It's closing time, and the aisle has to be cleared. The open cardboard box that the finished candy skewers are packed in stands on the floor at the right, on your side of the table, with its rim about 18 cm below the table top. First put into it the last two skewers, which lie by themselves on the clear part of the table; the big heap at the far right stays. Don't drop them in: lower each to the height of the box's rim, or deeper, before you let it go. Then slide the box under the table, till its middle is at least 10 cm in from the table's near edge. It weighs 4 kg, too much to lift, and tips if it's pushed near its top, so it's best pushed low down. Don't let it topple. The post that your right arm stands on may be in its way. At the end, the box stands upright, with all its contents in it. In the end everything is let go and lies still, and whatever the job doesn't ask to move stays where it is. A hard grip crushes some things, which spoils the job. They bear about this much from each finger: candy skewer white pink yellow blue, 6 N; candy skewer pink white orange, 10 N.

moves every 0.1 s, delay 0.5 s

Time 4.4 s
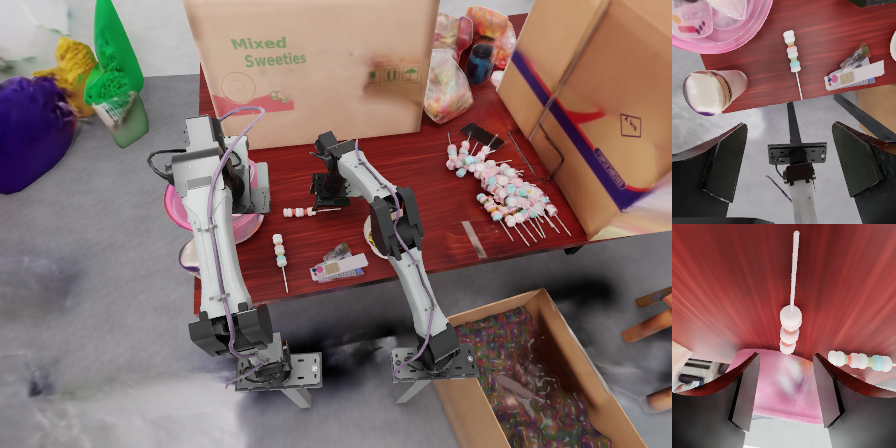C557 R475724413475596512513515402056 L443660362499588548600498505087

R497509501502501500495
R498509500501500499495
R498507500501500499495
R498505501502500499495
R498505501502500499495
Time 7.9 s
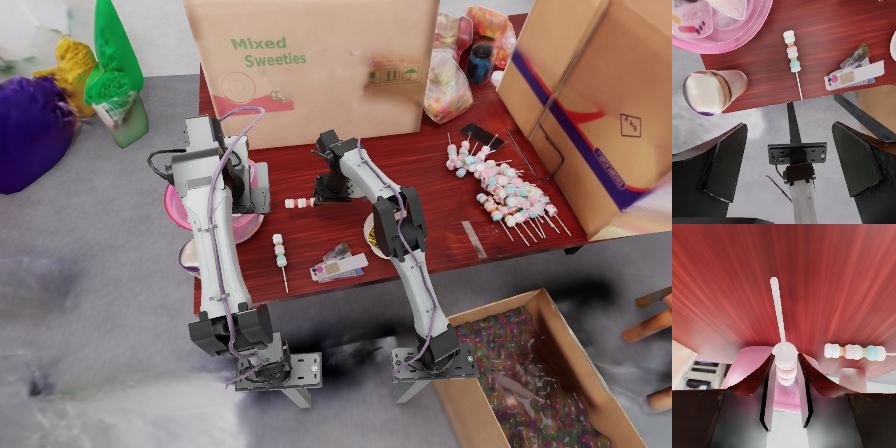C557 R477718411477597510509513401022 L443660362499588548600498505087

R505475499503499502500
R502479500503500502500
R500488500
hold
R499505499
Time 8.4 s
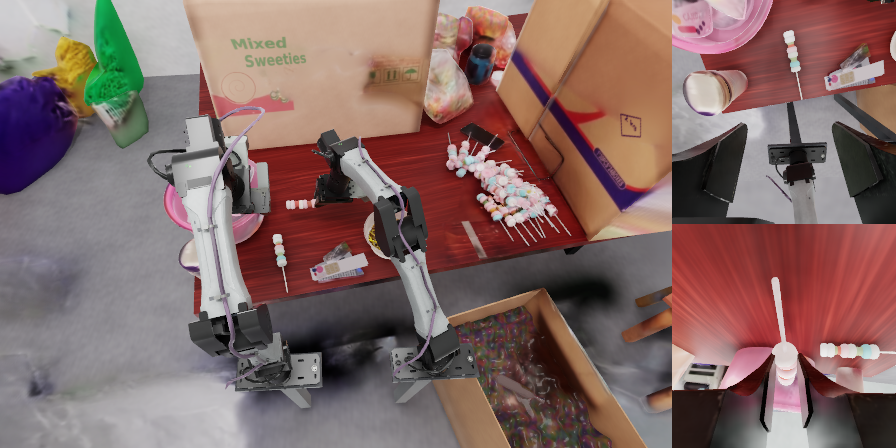C557 R478718409478597509510511401022 L443660362499588548600498505087

R499505499
R499505500
R499505500
R499505500
R499505500
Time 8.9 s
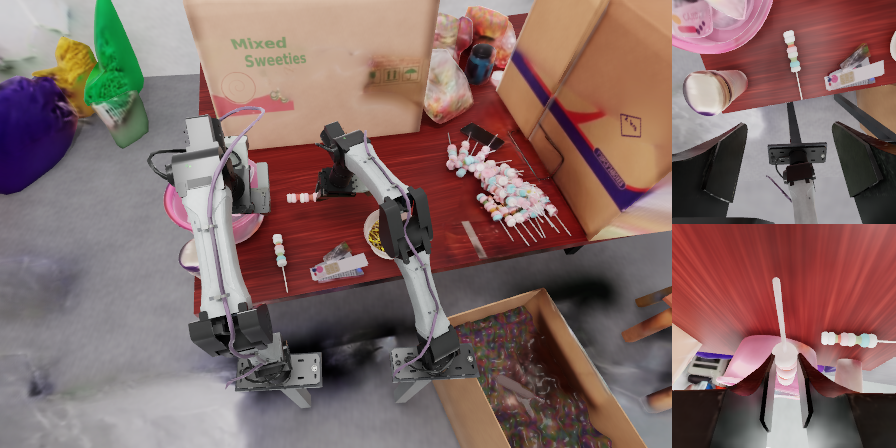C557 R479710410476596513509515402022 L443660362499588548600498505087

R499505500
R499505500
R499505500
R504502497499498500500
R510498493500497499500
R527493484500492498500
R543485476500488497500
R560473471503482497500
R569467466504478497500
R574475458503474496500
R574485454501472495500
R574494452499470495500
R573497453498469495500
R574498452498469495500
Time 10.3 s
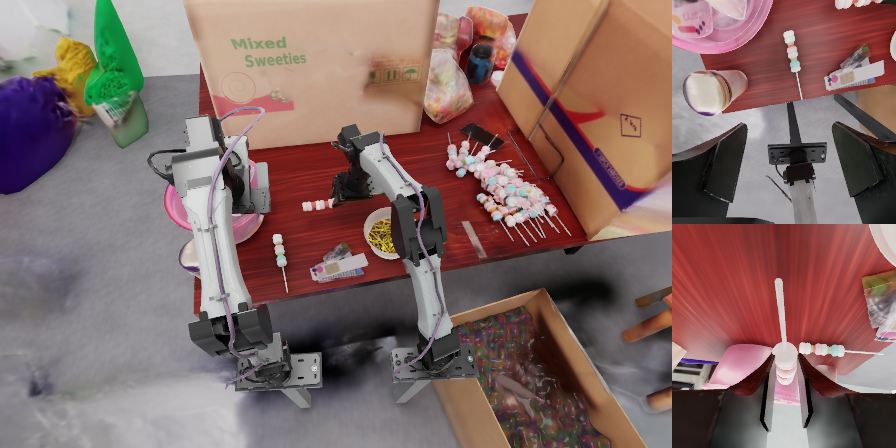C557 R494710404480598509520513403022 L443660362499588548600498505087

R574498451498469495500
R575498450498470495500
R576499450497470495500
R577501450497470495500
R577502449496470494500
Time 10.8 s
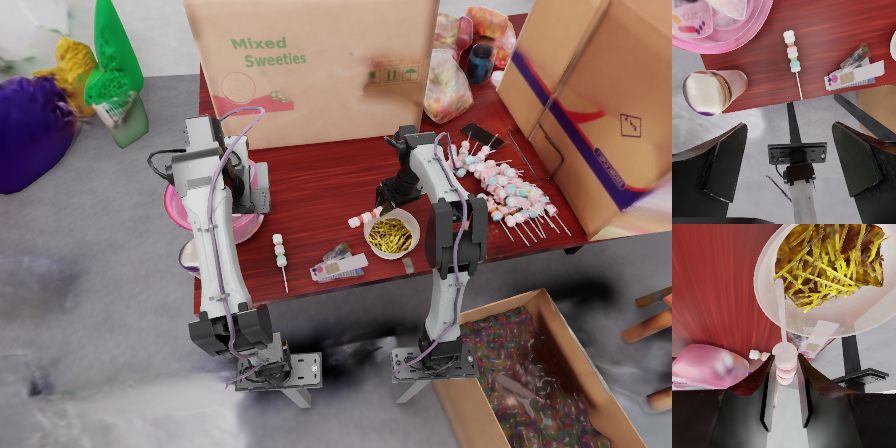C557 R525705392484598505546512412022 L443660362499588548600498505087

R576503448495470495500
R576502448495470495500
R574504447494470495500
R573507445493470496500
R570512444492470497500
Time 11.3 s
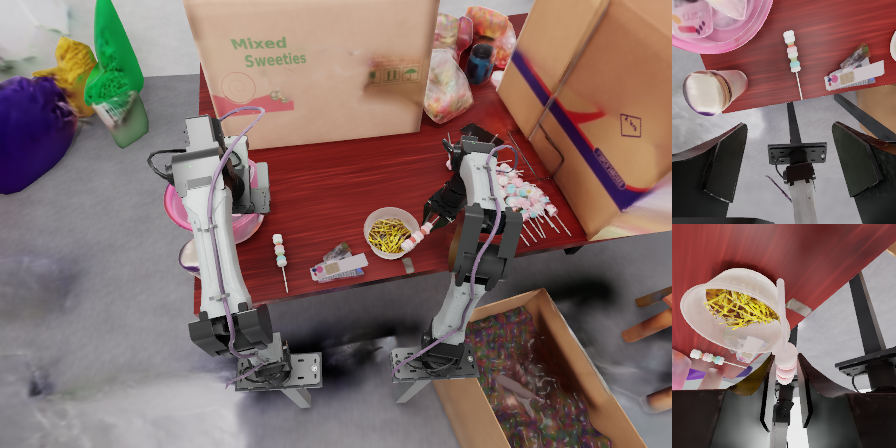C557 R557705379486599501569511429022 L443660362499588548600498505087

R569518442491470498500
R566526441490470498500
R564533442490469499500
R562539442491469499500
R561541443491469498500
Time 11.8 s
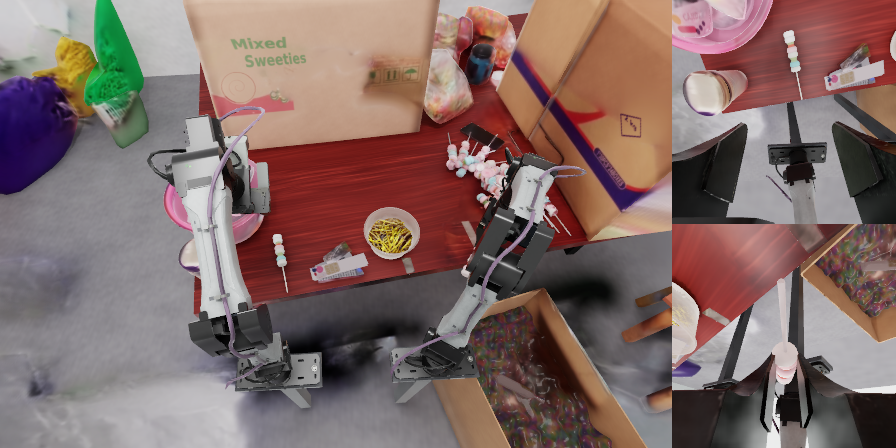C557 R589707364492600499586506450021 L443660362499588548600498505087

R557545441492470498500
R555547441492470498500
R552552441492471498500
R550555443492471498500
R546562447492473499500
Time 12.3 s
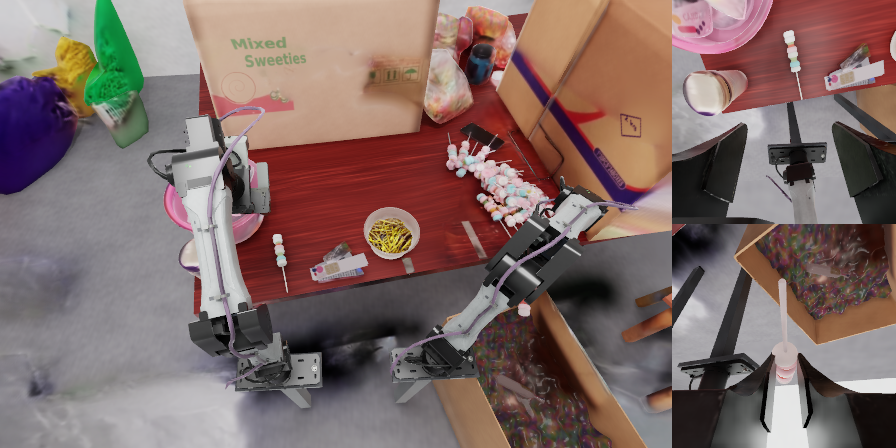C557 R615715343495600492597502476021 L443660362499588548600498505087

R543566451492475498500
R538573458493478498500
R533576463493480498500
R527581471494484498500
R522583477494487497500
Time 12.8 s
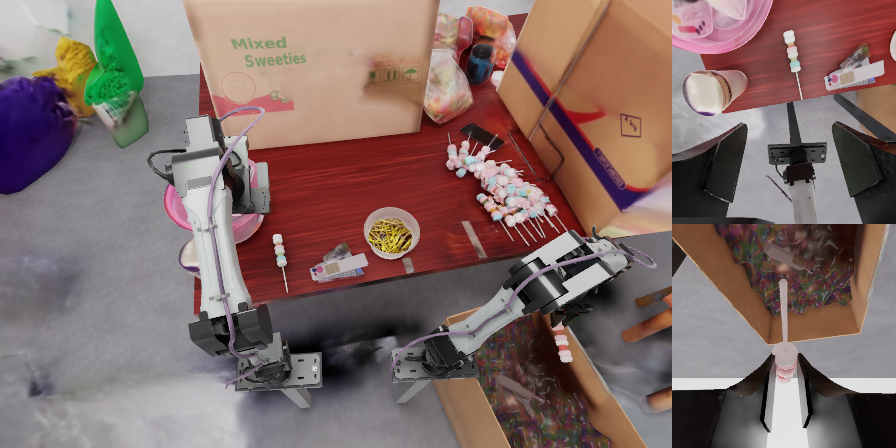C557 R634734321499599486600501504021 L443660362499588548600498505087

R515585484495490497500
R512584489496493496500
R513578493497496495500
R516572494497498494500
R515558495497499494500
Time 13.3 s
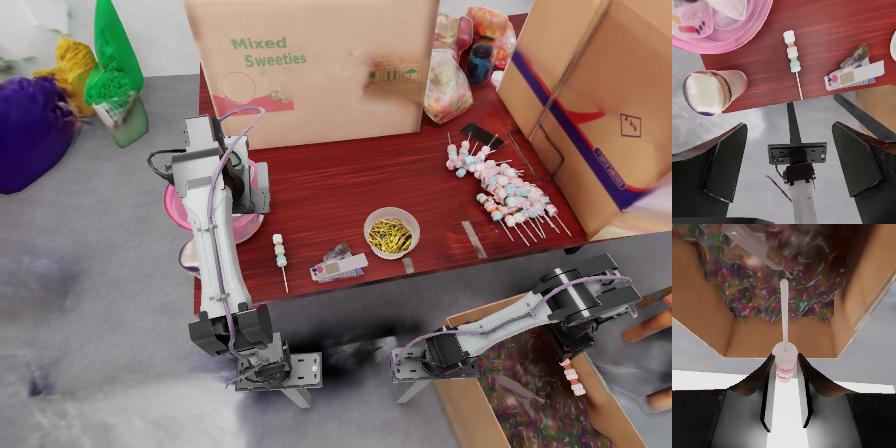C557 R645763307501598482597503525021 L443660362499588548600498505087

R511549494497499495500
R507533493497499496500
R504524492496500497500
R502513492496500498534
R501508492496500499534
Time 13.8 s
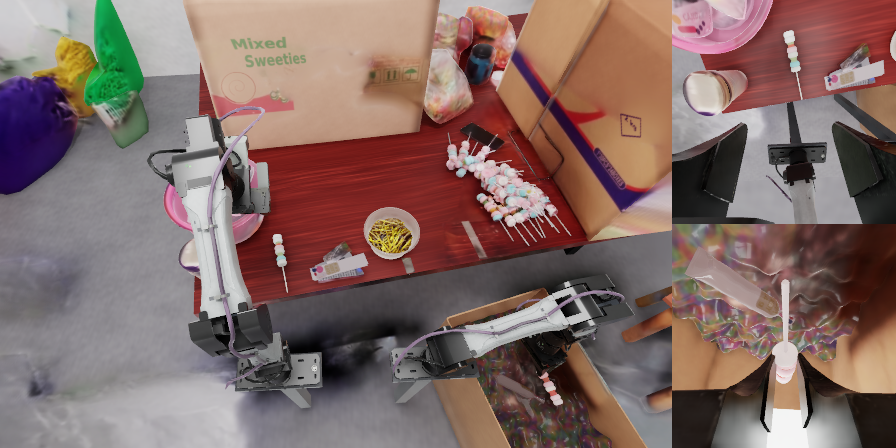C557 R646797305502598481595504531021 L443660362499588548600498505087

R498506491496500500522
R497506491496500500500
R496506491496500500500
R495506491496500501500
R495505492496500501500
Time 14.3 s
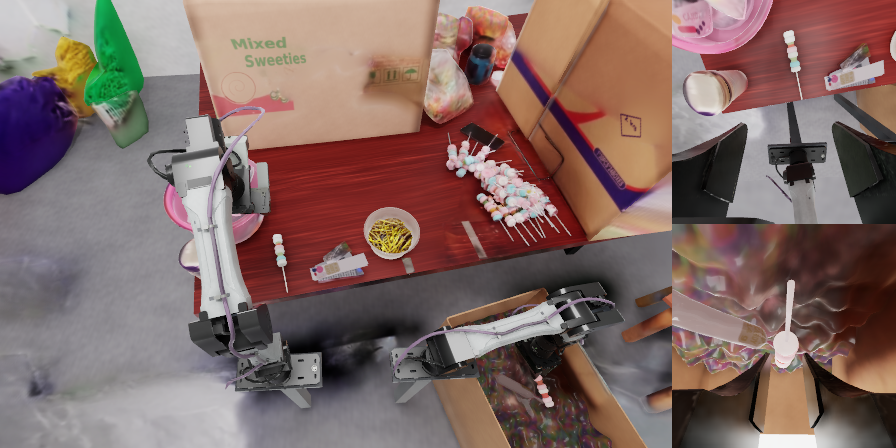C557 R649807306506598482595500532044 L443660362499588548600498505087

R496503494
R499501497
hold
hold
hold
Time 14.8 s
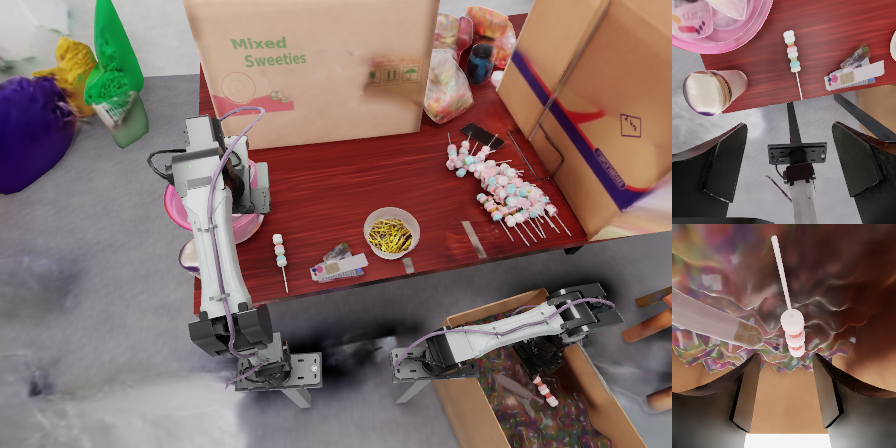C557 R649808305506598480595500532055 L443660362499588548600498505087

R500493501 L495500499500498500500
R500486501 L490500498500496500500
R500465501 L478500495500491500500
R500445501 L468500492500487500500
R504418502 L460500488500483500500
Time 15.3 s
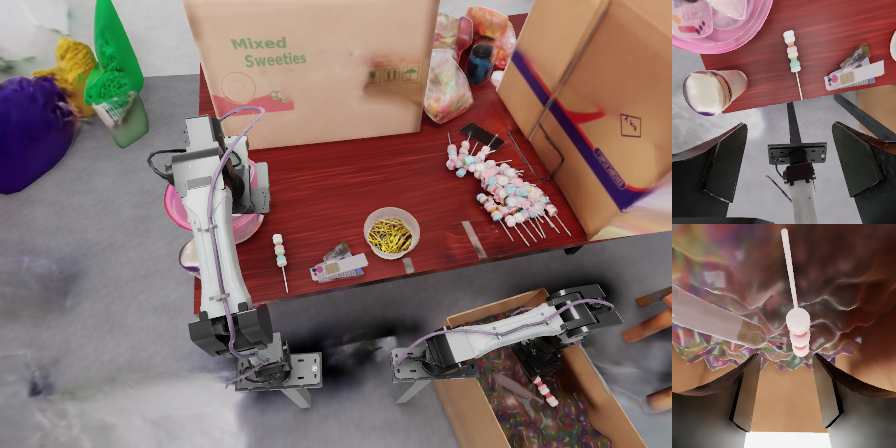C557 R648809303506597478595501532055 L443660362499588548600498505087

R510402503 L457500485500481500500
R504398505 L455500482500480500500
R493402505501500502500 L455500479500480500500
R477409510502500506500 L460500478500482500500
R467413517502500508500 L465500479500484500500
R459418527504501509500 L475500484500488500500
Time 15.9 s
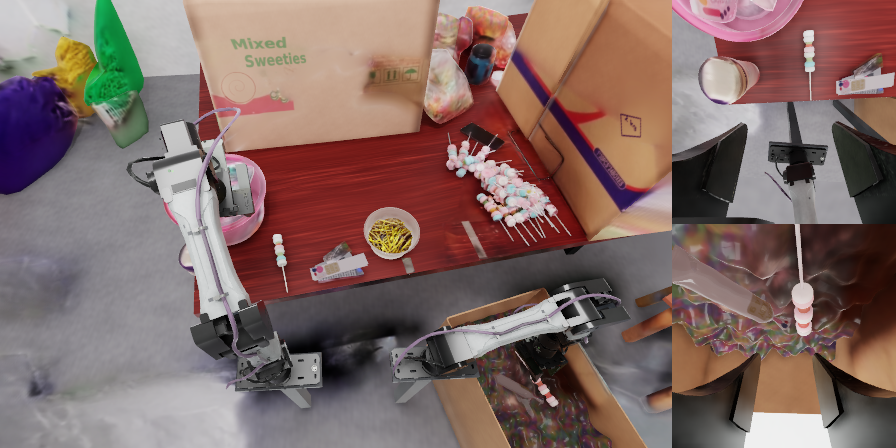C557 R648795303506597478595501532055 L432660359492588547598498521087

R454421538506501509500 L483500487500491500500
R445428547508502511500 L491500493500496500500
R441433551509503511500 L496500497
R437439555511504511500 L498500499
R437441559512504510500
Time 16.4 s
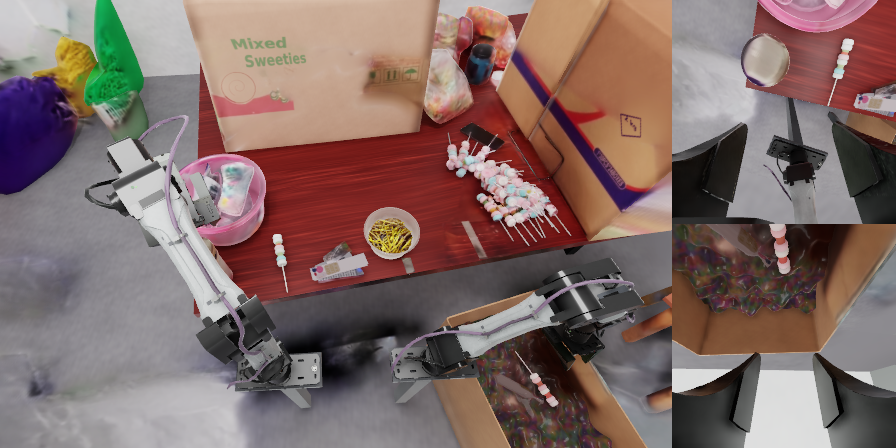C557 R651758306511597479595496532055 L414660350479588543588498547087

R431445558513505509500
R425449556513506509500
R417455550512507509500
R413459546512507510500
R408466539511507510500
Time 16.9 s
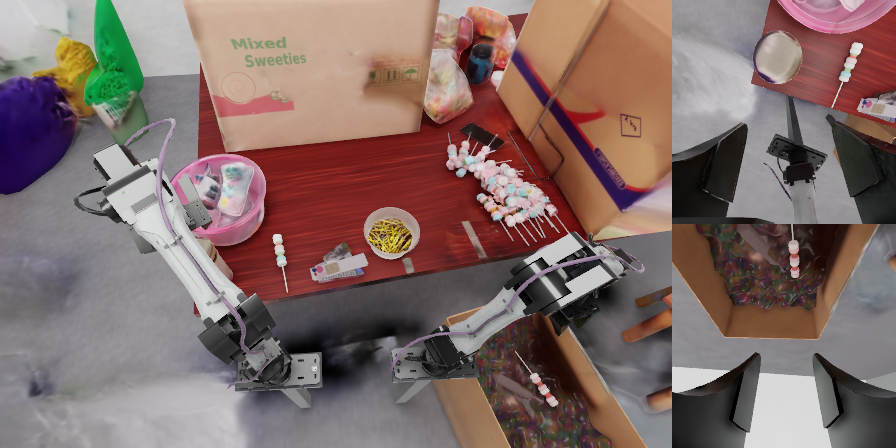C557 R637733323506599485594500535055 L411660348477588542586498551087

R403472533510507511500
R399478527508508512500
R399481524508508512500
R399485519507509511500
R400487516507509511500
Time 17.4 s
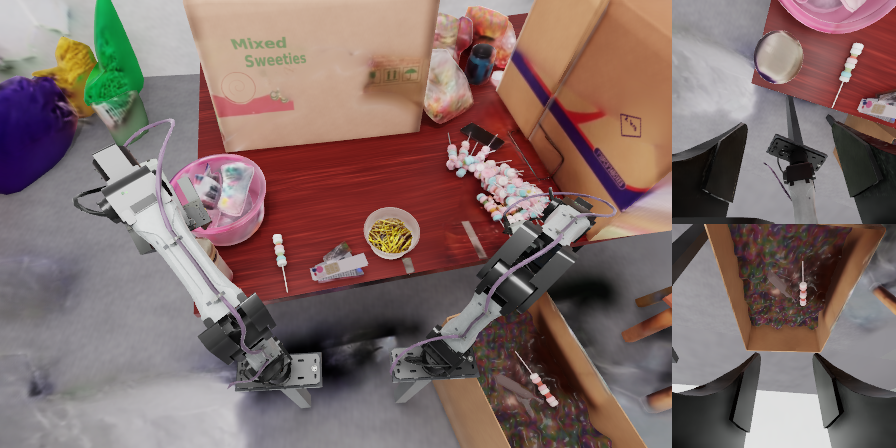C557 R614716345503600498593498536055 L411660348477588542586498552087

R401489514506509511500
R403490513506510510500
R404491513507510510500
R405491513508510510500
R407490514509510510500
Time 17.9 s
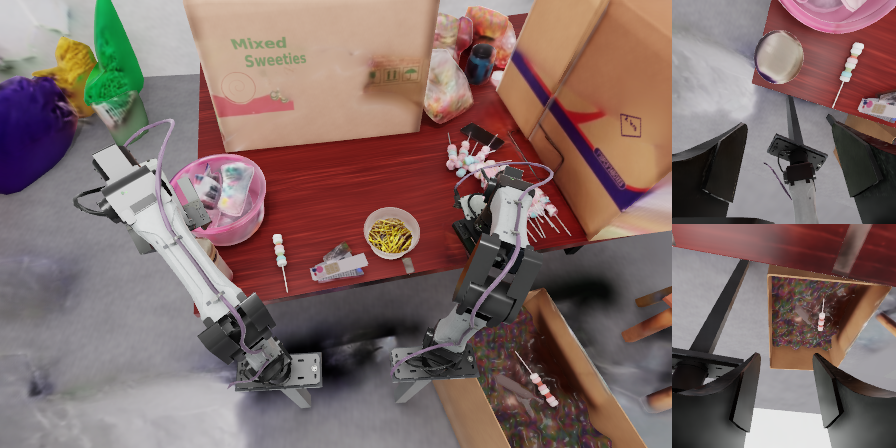C557 R579709359498600507593499537055 L411660348477588542586498551087

R409488516510511510500
R409487519511510510500
R409488522512510509500
R409490519512510509500
R409490517512510509500
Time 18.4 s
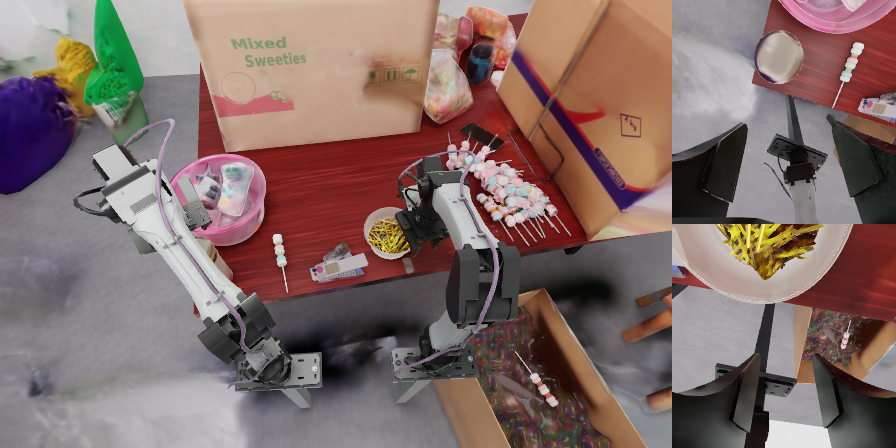C557 R543707365492599512592503538055 L411660348477588542586498551087

R410491514513510510500
R409493512514509510500
R410500511515509510500
R410506513515508511500
R418514517514508511500
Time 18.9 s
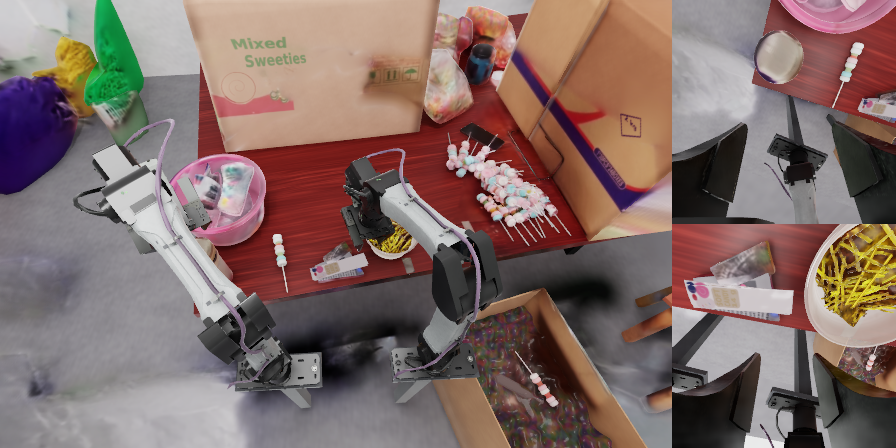C557 R508706368486597521593505537055 L411660348477588542586498551087

R425519520513507511500
R439519521512507510500
R448517520511506510500
R461507516509504510500
R468500513507503509500
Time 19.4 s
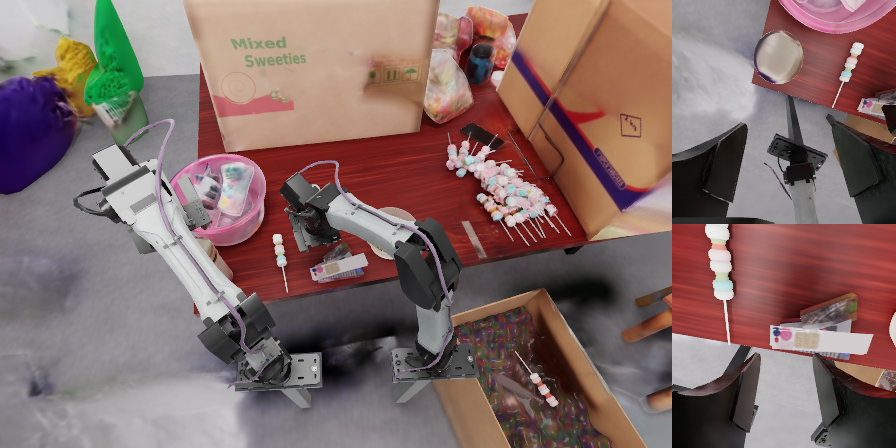C557 R474710369482592533593506535055 L411660348477588542586498551087

R476492510506502509500
R479489507505502508500
R483489503504501507500
R485490501503501506500
R485490501503501506500
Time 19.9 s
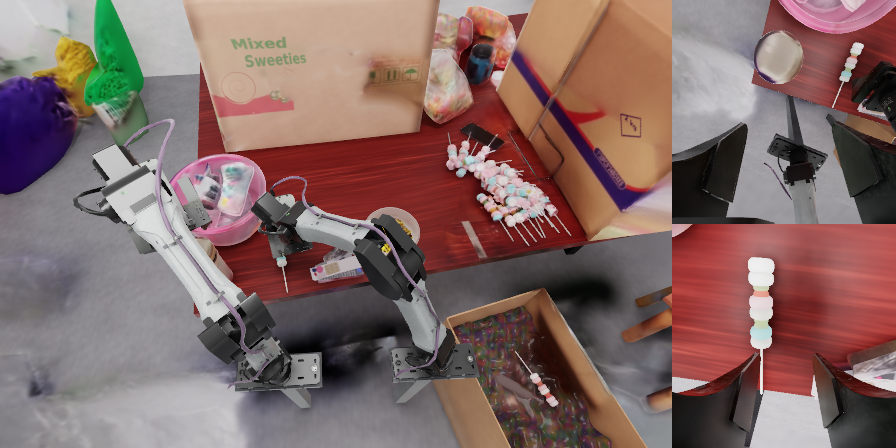C557 R458723373481589541595506532055 L411660348477588542586498551087

R486490501503501505500
R488491501503500505500
R491493501502500504500
R496496501
R499497500
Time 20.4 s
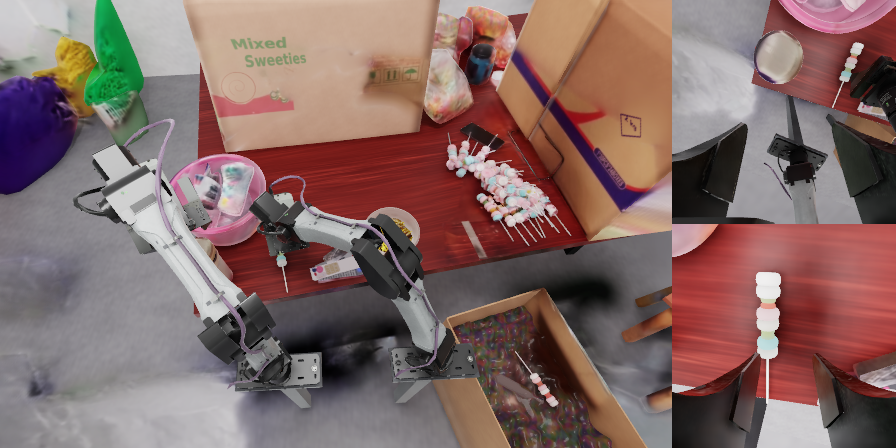C557 R455723375479587544595508531055 L411660348477588542586498551087

R500497500
R501498499
R501498499
R501498499
R501498499
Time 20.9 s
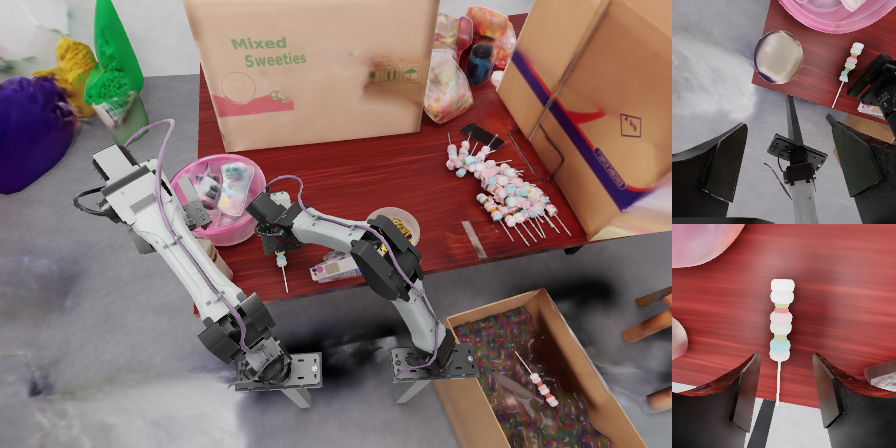C557 R452721375475585546595511531055 L411660348477588542586498551087

R501498499
R501498499
R501498499
R501498499
R501498499
R499504501
R496511504
R492522508500501500500
R489534511
R489542512499502498500
R490544512498502498500
R491532511499502499495
R491521511500502500495
R493513509501502500495
R496512508500502500495
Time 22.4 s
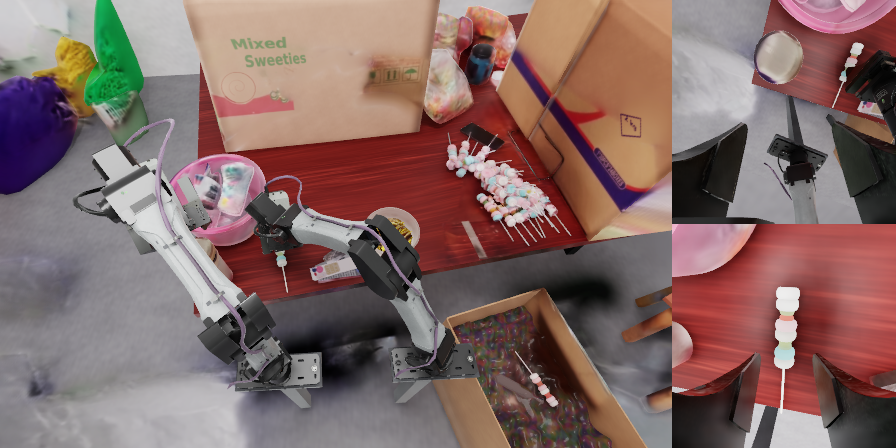C557 R450724376474584547594513531055 L411660348477588542586498551087

R499514506500502499495
R500515505499502498495
R500515504499502498495
R500515505499502498495
R501514503499501498495
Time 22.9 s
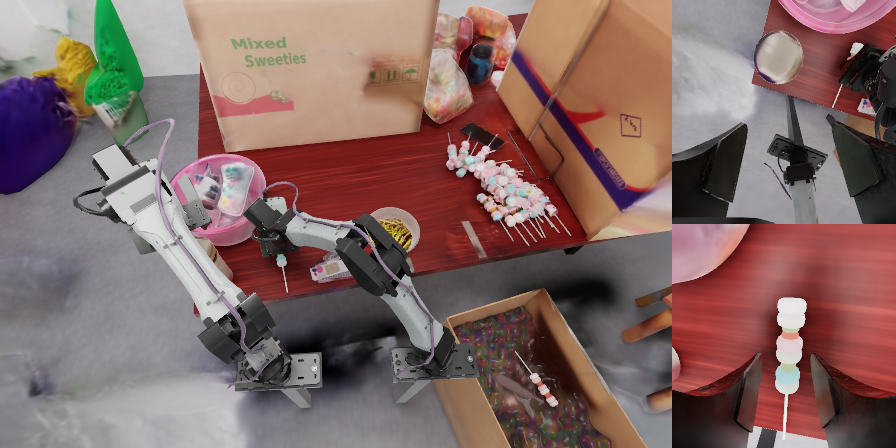C557 R447731378474585546595512530050 L411660348477588542586498551087

R501508502500501499495
R500502502501501500495
R500501501500501500495
R501501501500500500495
R500501500500500499495
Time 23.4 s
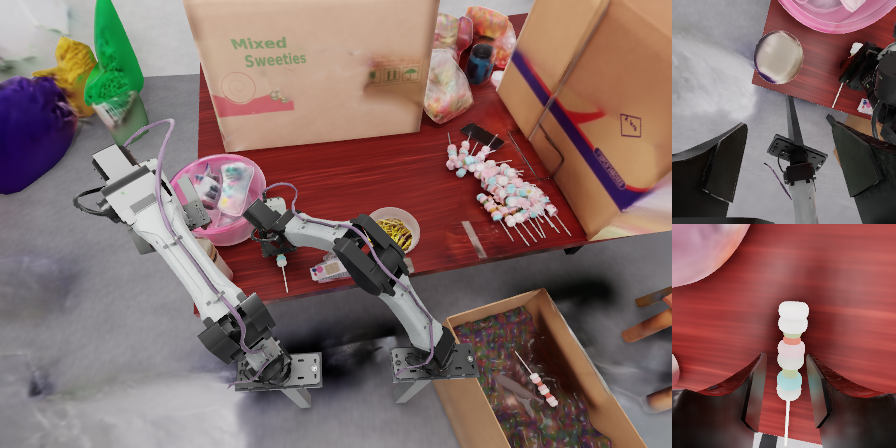C557 R447733379475585546595512529041 L411660348477588542586498551087

R500501499500500499495
R500500499500500500495
R502500499500500500495
R502500499499500500495
R501500499499499500495
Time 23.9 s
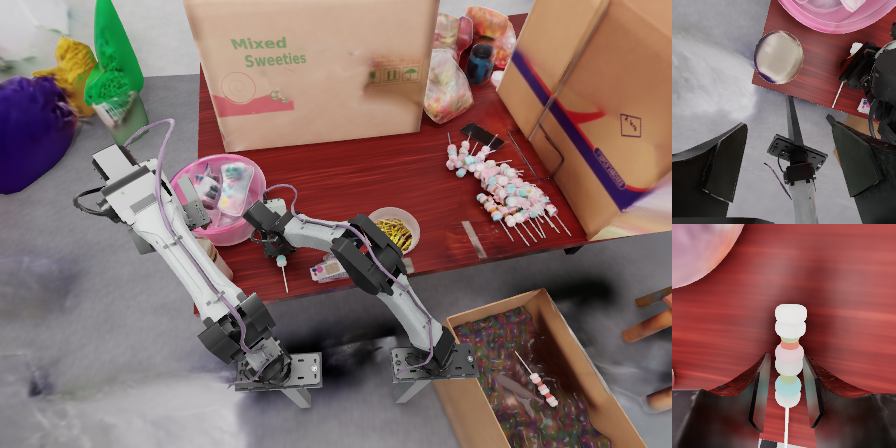C557 R446734379476585546595512529033 L411660348477588542586498551087

R501500498499499500495
R500500498500499500495
R500500498500499500495
R501500498499499500495
R501500499500500500495
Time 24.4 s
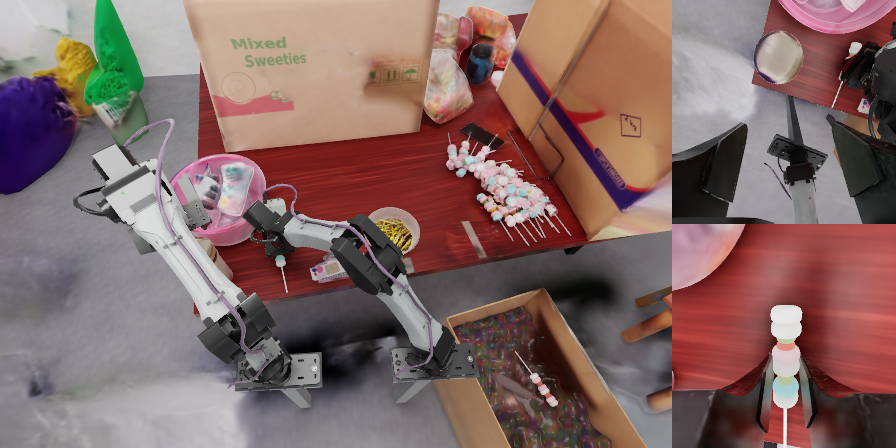C557 R446734379476585547595511528025 L411660348477588542586498551087

R503493494500499500495
R504487490500499500509
R511468484
R518449477
R519438477
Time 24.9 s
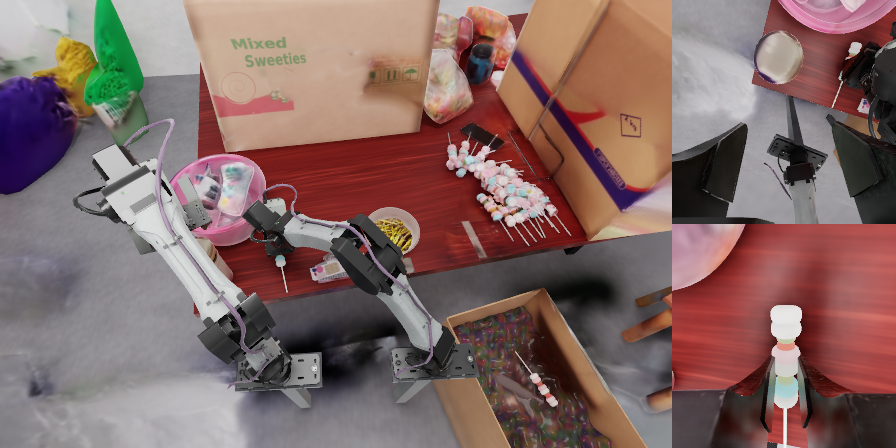C557 R446734379476585547595511528021 L411660348477588542586498551087

R518435479
R516452484
R516470486498501498500
R512484489498501497500
R508486492
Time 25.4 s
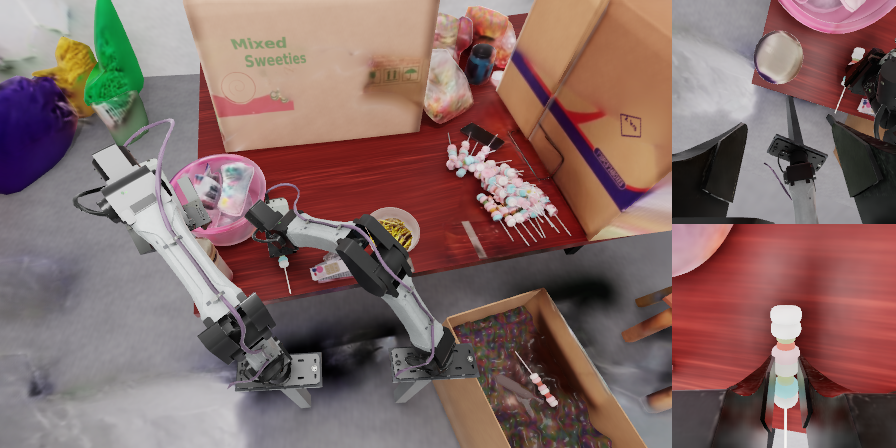C557 R450729377476585546595511529021 L411660348477588542586498551087

R504484495
R502483496
R501483497
R501483497
R500483498
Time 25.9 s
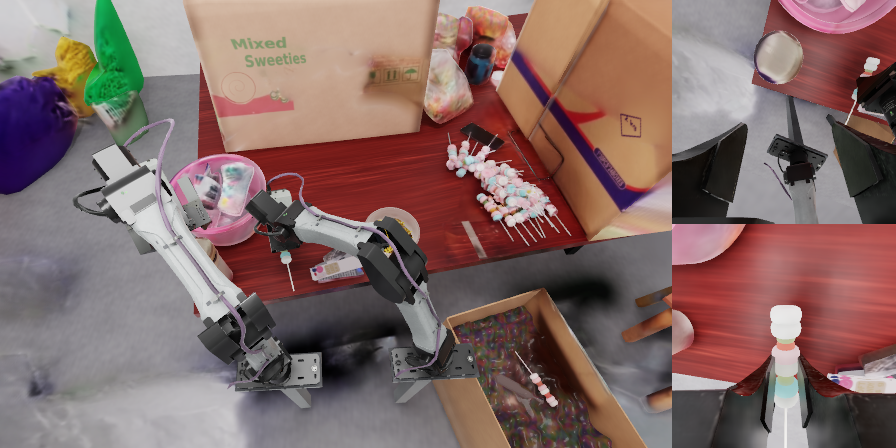C557 R453717373476585546595511529021 L411660348477588542586498551087

R499485499
R499491501
R499497502
hold
hold
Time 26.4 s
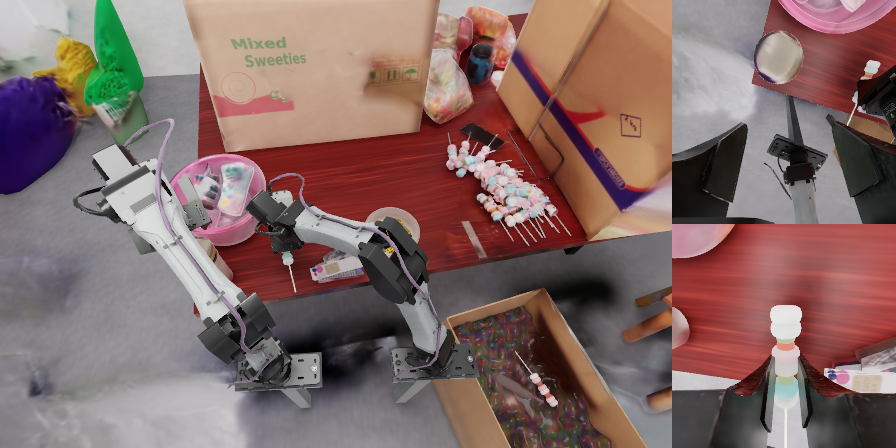C557 R455716372477586545595510529021 L411660348477588542586498551087

hold
R500502500
R500502500
R500502500
hold
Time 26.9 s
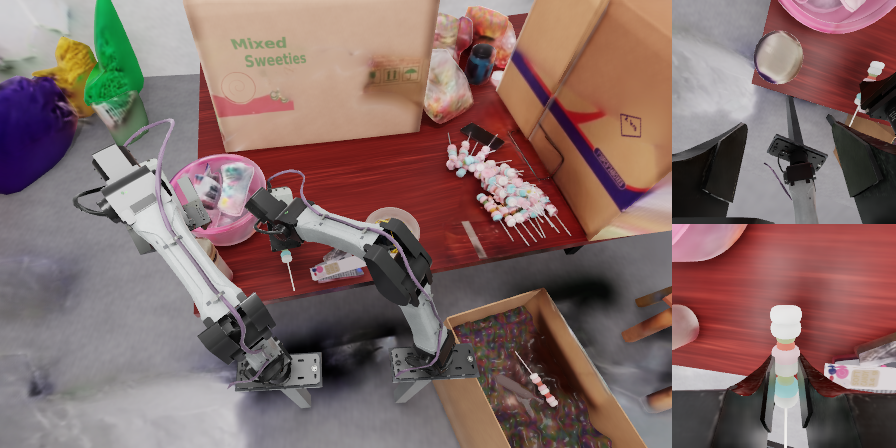C557 R454712372476585547595511528021 L411660348477588542586498551087

R500502500
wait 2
R506499499
R513496498499501500500
R533490495499503499500
R553484493499504499500
R574483495498506498500
R587485500498507498500
R592494501497506497500
R591502499495504496500
R587507497494502497500
R585509496494500497500
R585510491494499498500
R583510487495498498500
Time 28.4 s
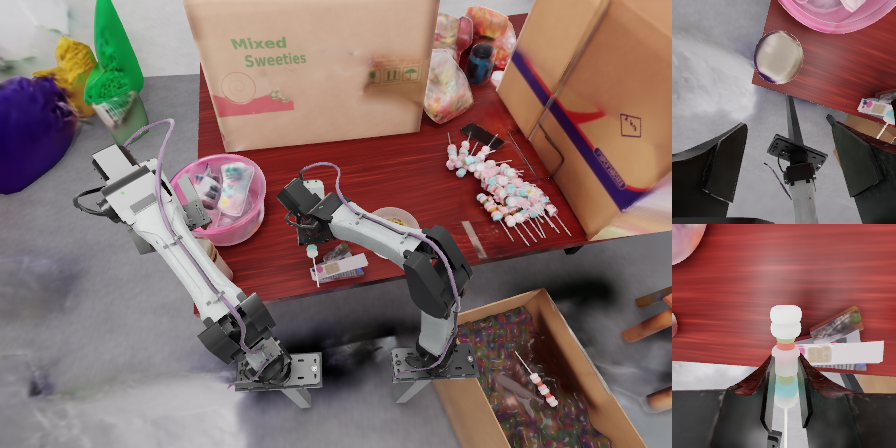C557 R477704372481584551598511519021 L411660348477588542586498551087

R581511482495497499500
R578512478495496500500
R576513475495496500500
R573513472495495501500
R570514470495494501500
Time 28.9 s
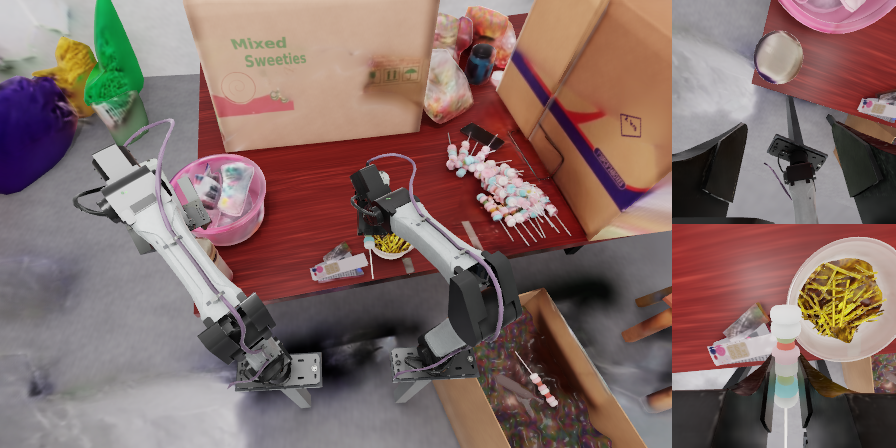C557 R516702377492585552600507504021 L411660348477588542586498551087

R568514468496493502500
R566515465497492503500
R564516464498491503500
R559519461499491504500
R555523460499491504500
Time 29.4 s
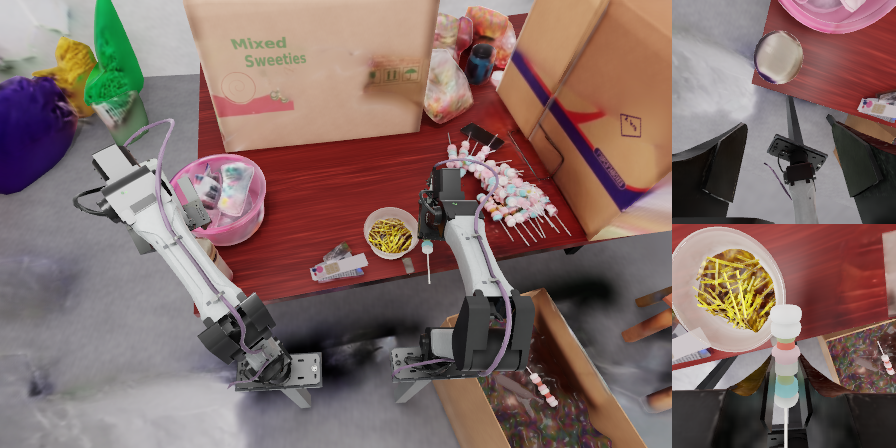C557 R554703373501586551600503492021 L411660348477588542586498551087

R552527457500491505500
R550528455502492504500
R545529451503492503500
R542530449505493502500
R536532447506493501500
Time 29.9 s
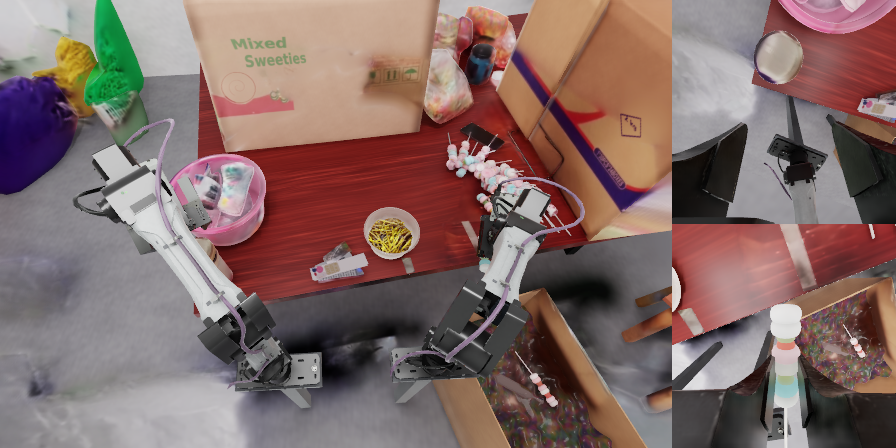C557 R589706359508587548599500483021 L411660348477588542586498551087

R533535445507494501500
R529537444508494499500
R526538443508494498500
R525539443508495496500
R525541443509495496500
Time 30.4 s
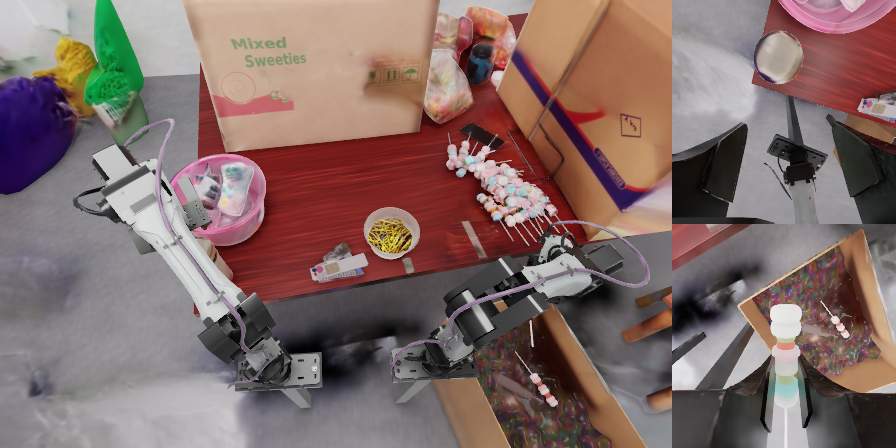C557 R613717335509590544597501477021 L411660348477588542586498551087

R525547446509496495500
R524553449509496495500
R520563458508496495500
R518569465508496494500
R514577476508497494500
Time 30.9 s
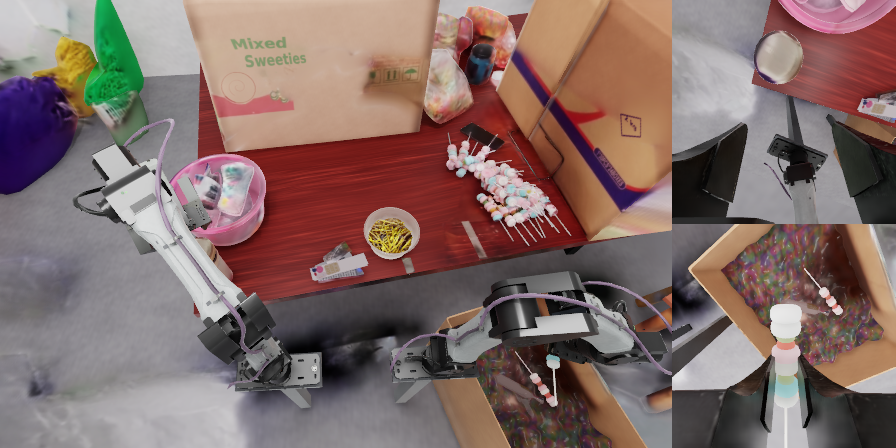C557 R625732306509590543596503472021 L411660348477588542586498551087

R512581483508498494500
R510585493507498494500
R508586500507498494500
R505583505507498494500
R503579507507499495500
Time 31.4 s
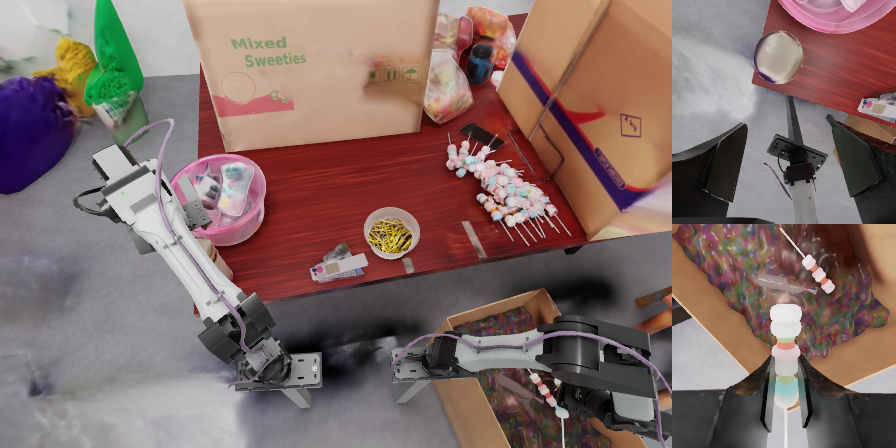C557 R634756283511589545596503471021 L411660348477588542586498551087

R501566507507500495500
R499555508507500496500
R497538509507500497500
R495527510508500498500
R491517512508500499534
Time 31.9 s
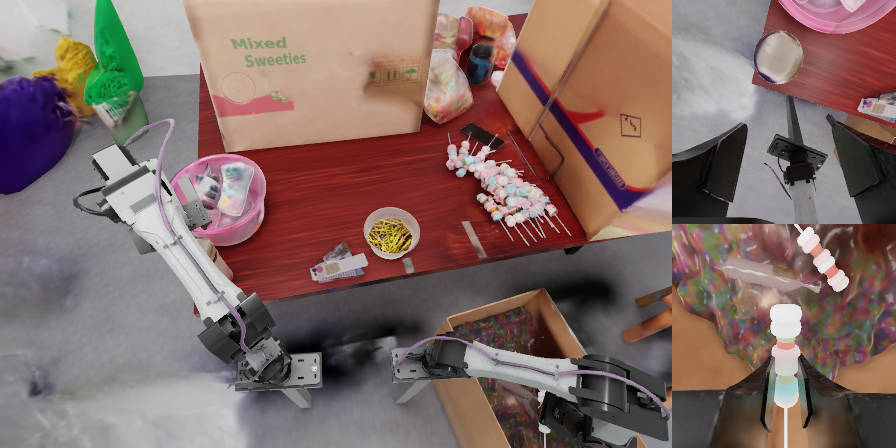C557 R636790278511588545596502473021 L411660348477588542586498551087

R489512513509500500534
R486510515509500501522
R485509515509500501500
R484509516509500501500
R483510516510500501500
